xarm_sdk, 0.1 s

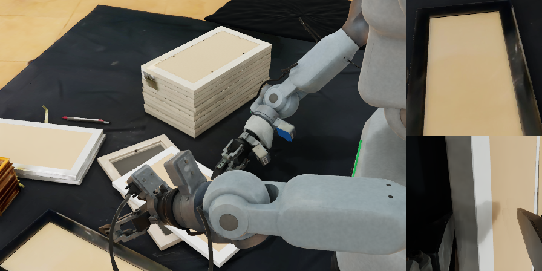R 365 -18 28, 36 84 -40, 16 37 91, 42. L 432 342 231, 81 -19 -55, -25 -97 -4, 101. Camera 62 885 893, 28 -75 -60, -94 -35 0
right.set_servo_cartesian([365.3, -18.1, 27.8, 113.8, -0.1, 156.9])
right.set_gripper_position(355)
left.set_servo_cartesian([432.2, 342.5, 231.5, -176.1, -56.4, -17.8])
left.set_gripper_position(850)

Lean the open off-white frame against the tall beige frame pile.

right.set_servo_cartesian([365.8, -19.1, 27.2, 114.0, -0.1, 156.5])
right.set_gripper_position(0)
